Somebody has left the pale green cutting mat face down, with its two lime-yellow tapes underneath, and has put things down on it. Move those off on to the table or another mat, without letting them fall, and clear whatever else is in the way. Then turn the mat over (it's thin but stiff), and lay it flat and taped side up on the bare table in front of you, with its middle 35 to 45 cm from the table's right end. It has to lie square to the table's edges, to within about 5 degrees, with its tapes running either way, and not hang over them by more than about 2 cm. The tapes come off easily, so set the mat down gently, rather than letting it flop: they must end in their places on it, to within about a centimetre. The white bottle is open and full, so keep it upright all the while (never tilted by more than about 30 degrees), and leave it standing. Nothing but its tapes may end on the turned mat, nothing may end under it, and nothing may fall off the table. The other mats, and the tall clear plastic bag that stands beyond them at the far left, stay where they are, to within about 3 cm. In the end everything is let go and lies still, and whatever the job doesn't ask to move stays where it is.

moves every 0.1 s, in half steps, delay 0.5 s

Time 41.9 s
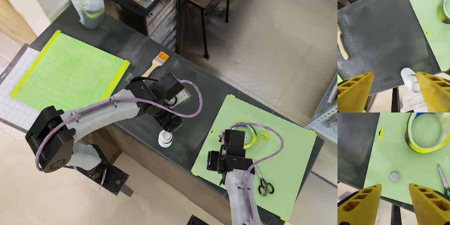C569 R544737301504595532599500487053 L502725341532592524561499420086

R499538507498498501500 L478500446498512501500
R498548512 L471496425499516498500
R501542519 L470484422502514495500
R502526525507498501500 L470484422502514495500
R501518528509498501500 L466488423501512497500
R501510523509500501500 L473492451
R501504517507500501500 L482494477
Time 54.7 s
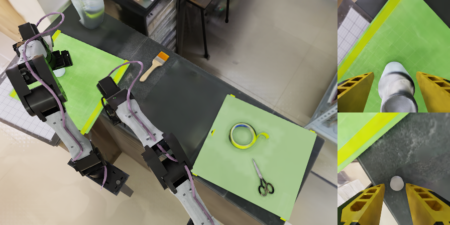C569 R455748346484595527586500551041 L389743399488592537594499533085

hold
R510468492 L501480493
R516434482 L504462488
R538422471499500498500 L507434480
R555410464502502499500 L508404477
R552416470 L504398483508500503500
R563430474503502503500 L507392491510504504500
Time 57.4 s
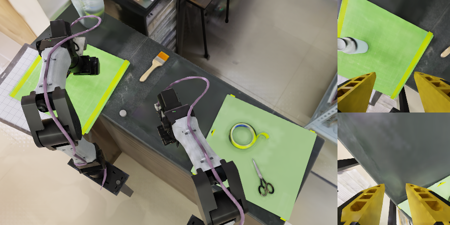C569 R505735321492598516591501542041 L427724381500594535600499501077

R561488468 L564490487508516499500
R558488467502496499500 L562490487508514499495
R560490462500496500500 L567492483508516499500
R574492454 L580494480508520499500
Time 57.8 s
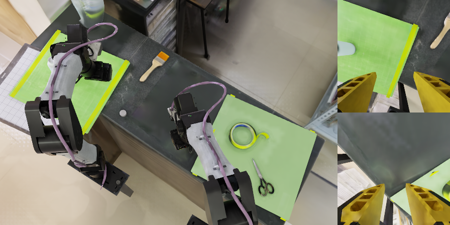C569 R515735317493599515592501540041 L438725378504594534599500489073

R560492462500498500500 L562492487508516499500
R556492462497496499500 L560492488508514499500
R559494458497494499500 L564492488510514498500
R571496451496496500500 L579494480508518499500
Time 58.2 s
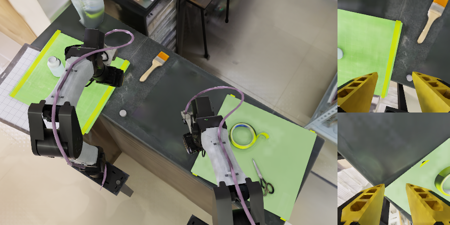C569 R526734314493599515593500538041 L450726374507594533597500477068

R557494455 L561494486507514497500
R553492456497494499496 L560492488507514497495
R557494455497492499500 L564496488507514497495
R570496449495494498500 L579498482506520498495
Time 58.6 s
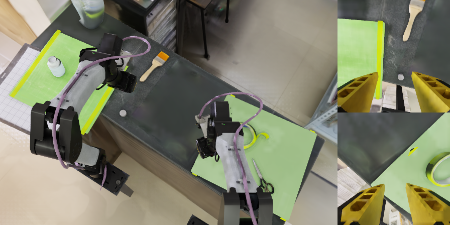C569 R536734310494599514593500535041 L462727370511594531594501467068

R553496456 L564498488506514498500
R551496455497494497500 L562502492504512498495
R555496451497494497500 L570498492506514498500
R571496447495496498500 L585496491507518497500
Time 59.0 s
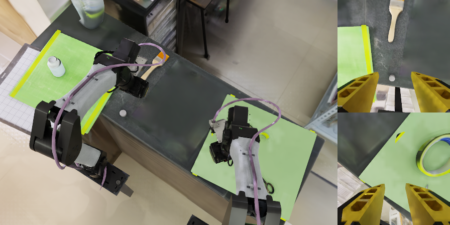C569 R547734306495599512594500533038 L473727366514594531590500457064

R553496454495496498500 L573490498508516494500
R548496459495492498500 L572488501508514494500
R552498459494492496500 L575490499507516495500
R565500454494494496500 L590492493507520495500
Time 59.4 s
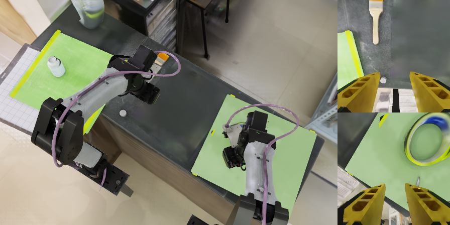C569 R557734301496599511595500532038 L483729361516595527585501447058

R552500463494496496500 L574492495506516493500
R542508470495494498500 L571492494506514493495
R535514475495492498500 L578492494504516494495
R541518472495494498500 L593492490504520494495
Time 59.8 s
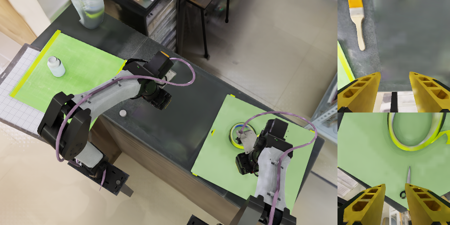C569 R567734296496599510595500530038 L494730358519595526579501439058

R535514479 L579492491504516494500
R521506487498494496500 L573494489504516494495
R508500494501494497500 L577494488504518494500
R505498496 L592496486502522495500
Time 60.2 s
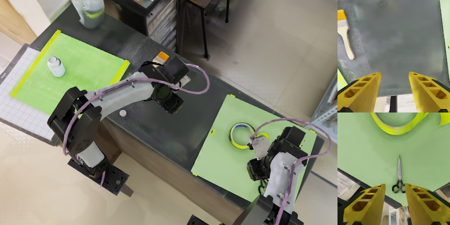C569 R575736292497600507596501529038 L505731354521595523572501431054

R504498494 L576494486502518495500
R504498494 L574494485502518495500
R501498493 L575496482500520496500
R500498496 L590498478500524496500
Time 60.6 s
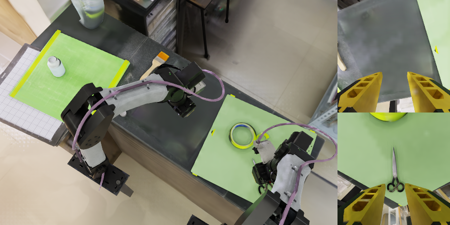C569 R579738290497600506596501529038 L517732351524595521565501424049

R500498496 L571498479499522498500
R498498496 L566500477499524498495
R498498496 L570500475500524500495
R498498496 L584500474499528498494
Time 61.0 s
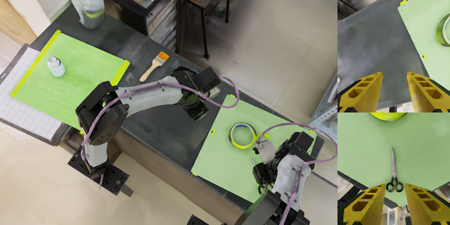C569 R580738289497600506595500530038 L528733348527594520558501419049

R498498496 L567500474497524499500
L564504471498524501495
L561504475498524501500
L566504477498524501500
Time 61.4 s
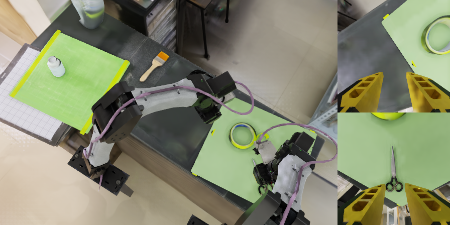C569 R580738289498600506595500531038 L540734345529594517550501413045

L558506474498524501500
L544510475496520502500
L533510480496516502500
L528512484498514501500
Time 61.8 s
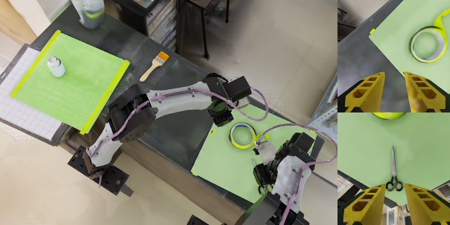C569 R580737289498600506595500531038 L551735342530594514541501409039

L524510486497512499500
L522508486497512499500
L524506486497512499500
L525504487499512498500
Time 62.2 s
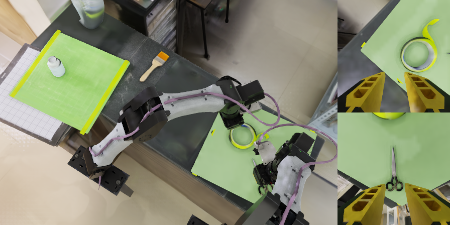C569 R580737289498600506595500531038 L559737339531594511533501406039

L524506486499512498500
L518504486497510499500
L515502489497508499500
L510498492497508499500
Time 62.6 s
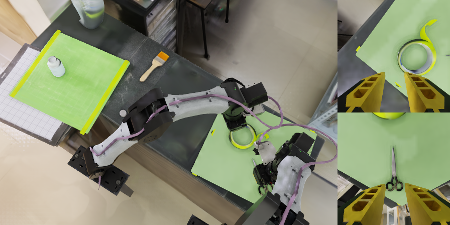C569 R580737289498600506595500531038 L562739338531595510530500405039

L510498492499508498500
L508498492499506498500
L508498492499506498500
L508498494499506498500
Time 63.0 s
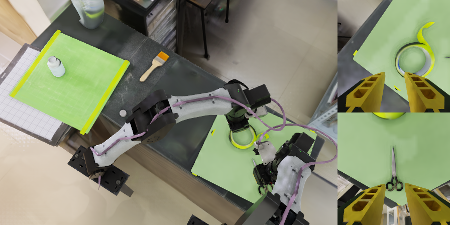C569 R580737289498600506595500531038 L564740337531595509528500404039

L507498495
L504500498
hold
hold
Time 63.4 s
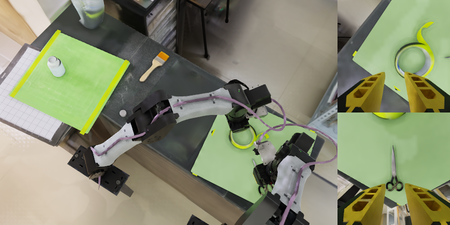C569 R580737289498600506595500531038 L564740337531595509527500404039

hold
hold
hold
R498516501 L507516501
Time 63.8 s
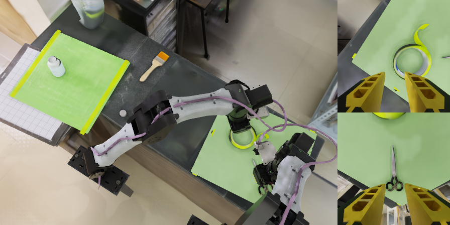C569 R580737289498600506595500531038 L565740336532594508525500403039

R498530501 L512528502
R499538503 L516536502
R503536507 L517532504
R505536511 L519522505
R504534509 L521512504501498493500
R504532509 L521508504501498493500
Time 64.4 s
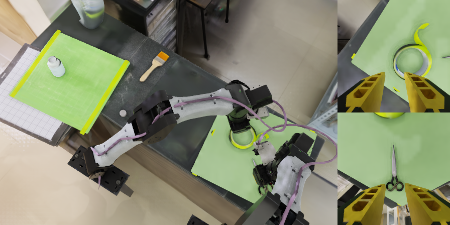C569 R579739288497600506595501531038 L565741336531595507525500403039

R503524507 L519504503501498493500
R503524507 L516508502500498494500
R502526506 L514510503
R500528506 L514512503
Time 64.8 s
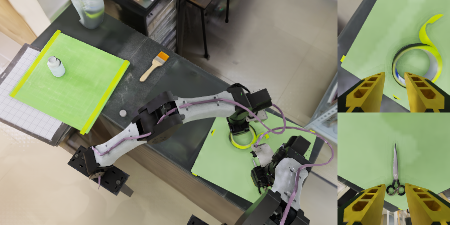C569 R579743288498600506595500531038 L566747336529595507524499403039

R500524504 L512510502
R500518506 L510504502
R500514506498500501495 L510498502502498495495
R500514504498500501495 L510498502502498495495
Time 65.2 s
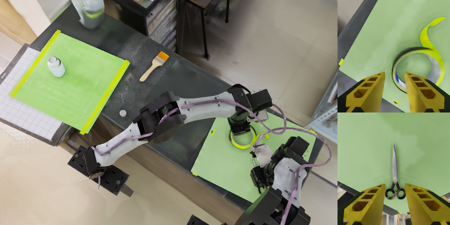C569 R579744288499600507595499531038 L567748336530595507524499403039

R500514504498500501493 L508498503501498497493
R500514504498500501493 L507498501501498497493
R501512502498500501493 L505498502501498497493
R501506502500500500493 L504500500501498497493
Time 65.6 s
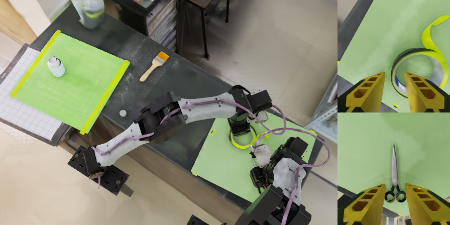C569 R579746288499600507595499531036 L567750336530595506524499403037

R501502502500500500493 L503500501501498497493
R500500500500500500493 L500500500500498500493
R500500500500500500493 L496502502501498502493
R500500500500500500493 L494502500499498503493
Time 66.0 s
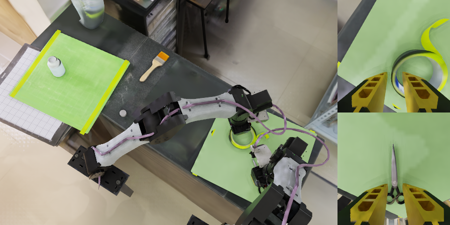C569 R579747289498600506595500531026 L568750336531595507524499403027

R499500498500500500493 L496502500499500503493
R500500500500500500495 L496502500499500503494
R497500499500500500495 L496502500499500503495
R499500498500500500495 L496502500501500502495
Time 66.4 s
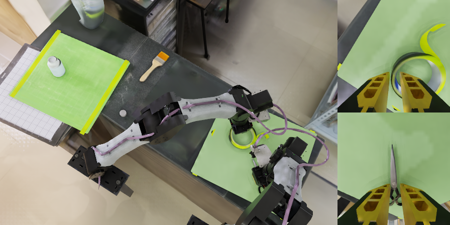C569 R580748289498600506595500531016 L569749337533594507525499403017

R499500498500500500507 L496502500501500502495
L496502500501500502495
L496502500499500503507
L497502499
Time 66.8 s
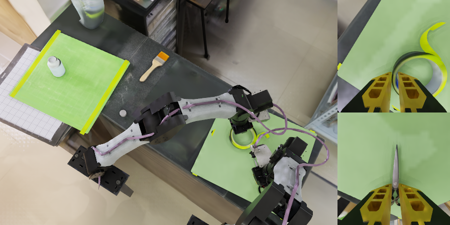C569 R580748289498600506595500530013 L569749337532594507525499403011

hold
hold
L493472503
L489442505
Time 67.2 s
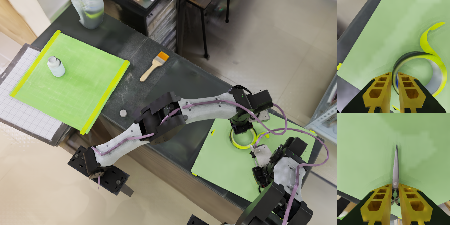C569 R580748289498600506595500530013 L569749337532594507525499403011

L464436517501494497500
L447432529502492495500
L448436530503492492500
L449430545505488487500
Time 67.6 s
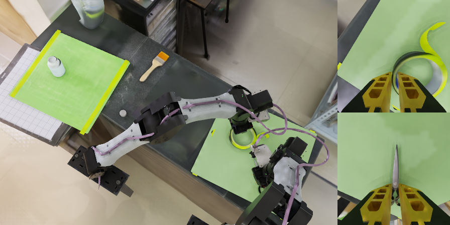C569 R580748289498600507595500530013 L569749336531595507525499403011

L446434548506488484500
L448444541505490487500
R493482503 L446450546506490484500
R488464507498502501500 L446454548508490484500
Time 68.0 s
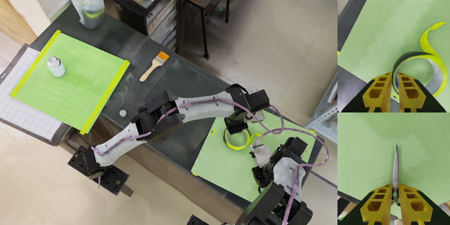C569 R580748289499600507595499530013 L560747337525597506527498404011

R482448510 L436458548508490484500
R488450514 L462456539508494484500
R479454528503508497500 L465456541508496484500
R463464535503512497500 L459460543508496484500
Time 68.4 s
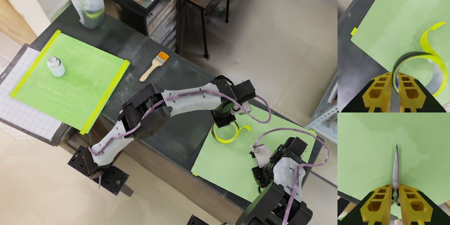C569 R580748289499600507595499530013 L549744342524597507534498406011

R446466542504514498500 L438464543507492486500
R465468536506514498500 L455464538507494486500
R464468539506518498500 L460462538508496484500
R456470544506520498500 L456464540508496484500
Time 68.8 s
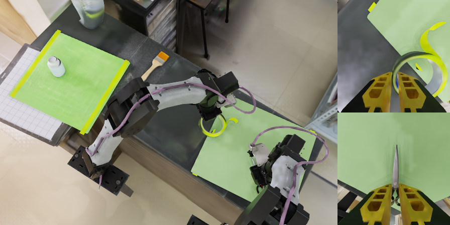C569 R576743289497600505595501530013 L539743347524597509540499408011

R440470553507520497500 L437466541507494486500
R457474544507516497500 L455466538509496485500
R456476544507520497500 L457466537509496485500
R450478551507522497500 L454468534509498485500
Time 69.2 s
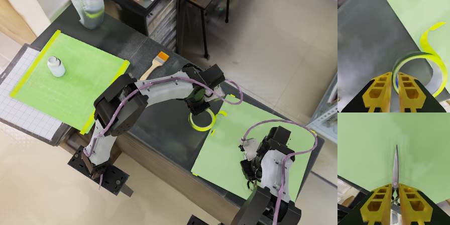C569 R568742292497600503597502526013 L528742352523597511545499411011

R432478561507522497500 L438470539508496488500
R449482549506520500500 L452470535510496487500
R450488547504522500500 L454470536510496487500
R444492547503524501500 L451472533510498487500
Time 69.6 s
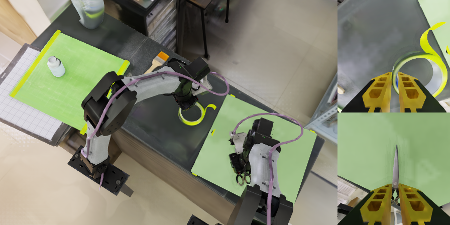C569 R559741297498600503598501520013 L518742357523597512550499414011

R428492556503524501500 L436472539508496488500
R444490547504518500500 L452472535509496490500
R446490546504522500500 L452472535511498489500
R440490549503524501500 L448476530509498490500
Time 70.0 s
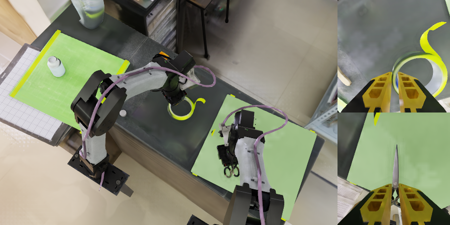C569 R550739303500600505599499514013 L508741362523596513555499416011

R425490559503524501500 L432476535509496490500
R442490548504518500500 L448474532509496490500
R442490543503520501500 L449474530511498491500
R439492545503522501500 L447476529510500492500
